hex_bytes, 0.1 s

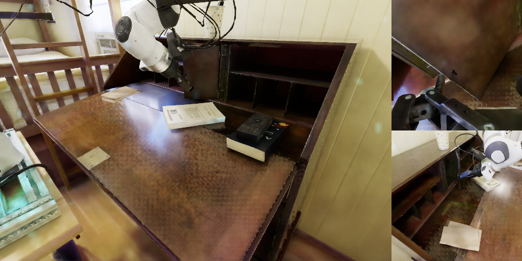R -38 209 816, 48 60 64, 48 43 -77, 84. Camera 292, 0 48 88, 100 1 0

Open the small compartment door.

8068537CC7FC7FE80B006
